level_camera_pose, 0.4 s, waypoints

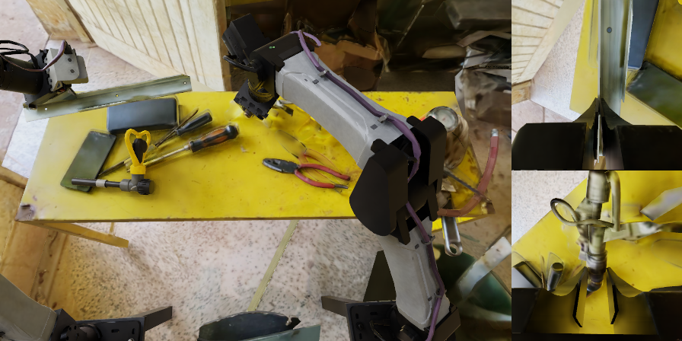R 3 542 385, -1 89 46, 82 27 -51, 25. L -394 490 379, 41 81 42, 24 35 -91, 2. Camera 613, 2 92 38, 100 -3 0
R501635346499589546582527449025 L401623345541581542524535409002

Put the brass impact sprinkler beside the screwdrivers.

R494624333500588548583527451000 L401623345541581542524535409000
